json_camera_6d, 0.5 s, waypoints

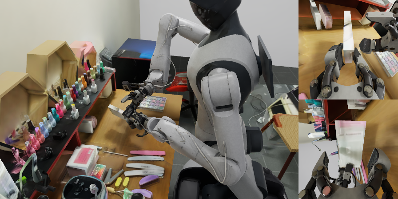R -134 42 1230, -75 62 -22, 24 57 79, 96. L -106 93 1181, -70 -17 69, 56 -73 40, 20. Camera 890, 0 -81 -58
{"right": {"position": [-0.134, 0.042, 1.230], "rotation": [-0.612, -0.540, 0.578, 0.236, 0.572, 0.785], "gripper": 0.096}, "left": {"position": [-0.106, 0.093, 1.181], "rotation": [-0.435, -0.667, -0.605, 0.561, -0.726, 0.397], "gripper": 0.020}}

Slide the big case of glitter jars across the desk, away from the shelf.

{"right": {"position": [-0.091, 0.004, 1.265], "rotation": [-0.642, -0.553, 0.532, 0.274, 0.482, 0.832], "gripper": 0.090}, "left": {"position": [-0.133, 0.123, 1.176], "rotation": [-0.378, -0.710, -0.593, 0.463, -0.700, 0.543], "gripper": 0.000}}
